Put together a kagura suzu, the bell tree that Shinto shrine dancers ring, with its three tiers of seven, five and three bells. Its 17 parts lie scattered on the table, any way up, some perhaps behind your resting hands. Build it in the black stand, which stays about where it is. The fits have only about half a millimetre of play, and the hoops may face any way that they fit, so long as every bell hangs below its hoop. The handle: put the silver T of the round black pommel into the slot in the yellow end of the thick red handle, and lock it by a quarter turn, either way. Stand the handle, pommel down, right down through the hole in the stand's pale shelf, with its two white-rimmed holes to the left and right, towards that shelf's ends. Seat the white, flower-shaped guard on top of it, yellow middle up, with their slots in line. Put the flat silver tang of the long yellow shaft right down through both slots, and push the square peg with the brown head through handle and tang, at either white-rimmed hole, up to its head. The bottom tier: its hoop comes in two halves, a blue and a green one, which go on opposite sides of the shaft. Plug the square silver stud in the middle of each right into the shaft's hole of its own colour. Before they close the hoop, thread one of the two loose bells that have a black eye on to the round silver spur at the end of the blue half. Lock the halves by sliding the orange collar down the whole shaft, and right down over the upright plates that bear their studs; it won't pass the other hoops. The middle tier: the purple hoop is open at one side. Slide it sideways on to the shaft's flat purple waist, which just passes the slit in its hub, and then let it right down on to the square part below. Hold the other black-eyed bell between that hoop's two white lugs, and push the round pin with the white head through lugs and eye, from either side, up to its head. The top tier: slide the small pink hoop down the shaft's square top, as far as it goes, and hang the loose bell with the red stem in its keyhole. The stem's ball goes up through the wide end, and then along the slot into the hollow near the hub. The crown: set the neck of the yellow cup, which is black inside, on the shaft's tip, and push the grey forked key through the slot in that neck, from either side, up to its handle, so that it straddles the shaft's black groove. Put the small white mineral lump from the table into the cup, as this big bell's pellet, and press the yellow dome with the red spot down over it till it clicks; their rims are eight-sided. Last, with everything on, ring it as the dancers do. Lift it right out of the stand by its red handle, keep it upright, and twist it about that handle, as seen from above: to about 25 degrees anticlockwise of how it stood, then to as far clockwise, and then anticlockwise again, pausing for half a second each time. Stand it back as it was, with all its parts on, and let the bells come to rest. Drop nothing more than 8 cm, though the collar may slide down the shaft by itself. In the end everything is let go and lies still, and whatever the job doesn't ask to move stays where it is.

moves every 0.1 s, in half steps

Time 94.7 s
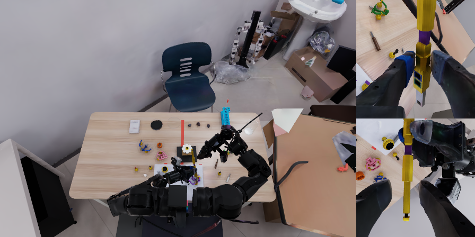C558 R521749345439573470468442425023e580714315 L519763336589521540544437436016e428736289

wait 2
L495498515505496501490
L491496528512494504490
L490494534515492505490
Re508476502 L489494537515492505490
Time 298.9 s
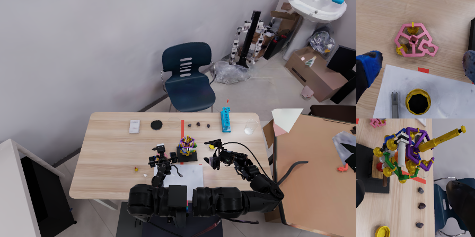C558 R528759359420540544499425566079e589718291 L471791366485576563598502522084e457749283

L492512498496494500500e521502497
L495514499e521502497
L497520499
L496522500
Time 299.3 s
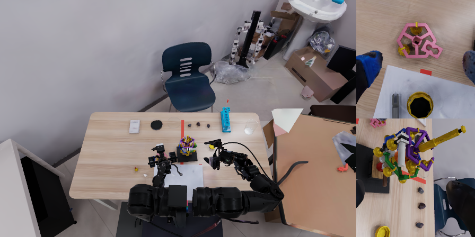C558 R528759359420540544499425566079e589718291 L470793366483577562597502524084e460749283

L497520499
L499516503
L499518503
L499516503
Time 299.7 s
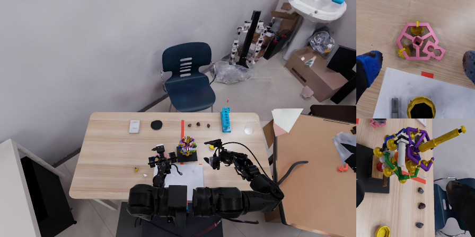C558 R528759359420540544499425566079e589718291 L470796367483577562597503524084e460749284

L499510498
L499504498
hold
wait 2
L500504500
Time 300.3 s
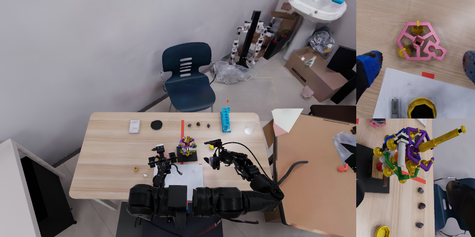C558 R528759359420540544499425566079e589718291 L470797367483577561597503524084e460749284

L500504500
L499504503
L499510505
L496518509
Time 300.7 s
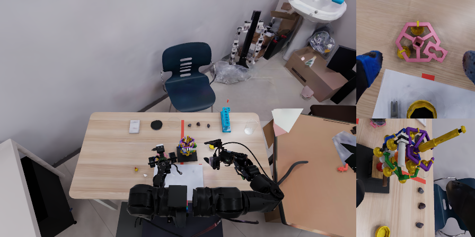C558 R528759359420540544499425566079e589718291 L470798368483577562597503524084e461749285

L496526512499498498500
L494526513
L496524512
L497516507
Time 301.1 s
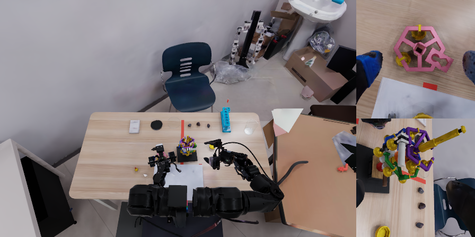C558 R528759359420540544499425566079e589718291 L469803370483577561597502525084e462749288

L499512505
L498510508
L496512509
L496512509e490498515
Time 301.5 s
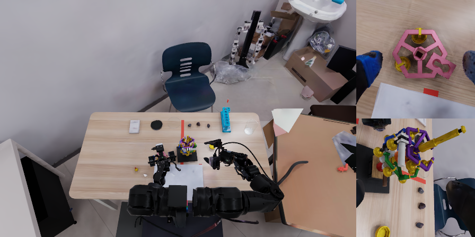C558 R528759359420540544499425566079e589718291 L469805372483577561597501525084e462749290

L498514508e489498516
L494510506
L494506501499500503460
L497502499499500503460
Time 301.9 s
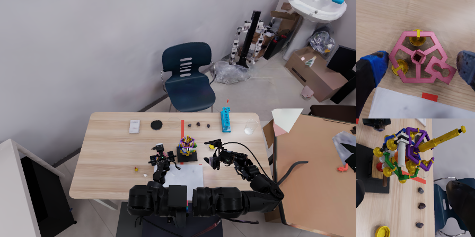C558 R528759359420540544499425566079e589718291 L469806373484578561597501525070e461749292

L498500501499500503460
L497500499500500500460
L497500499500500500460
L497500499499500503460
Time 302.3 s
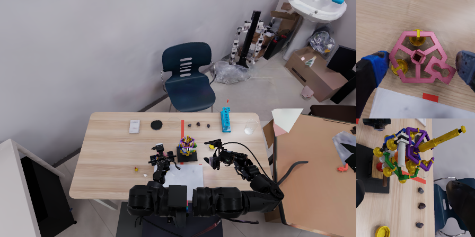C558 R528759359420540544499425566079e589718291 L468806373483578561597501525069e461749292

hold
hold
L500500500500500500516
L500500500500500500516
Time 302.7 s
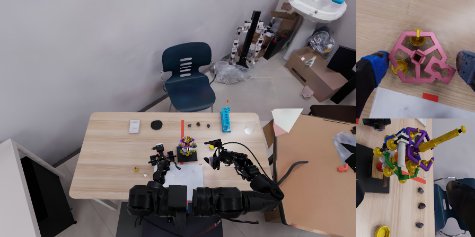C558 R528759359420540544499425566079e589718291 L468806373483577561597502525076e461749292

L500500500500500500514
hold
hold
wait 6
L501480483
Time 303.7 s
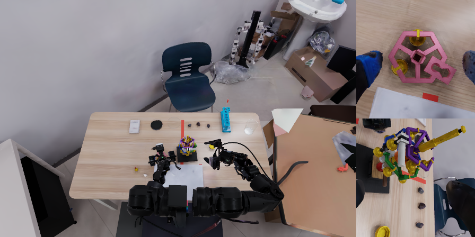C558 R528759359420540544499425566079e589718291 L468806373483578561597502525084e461749291

L505460466
L507454465
L507460473
L504466484
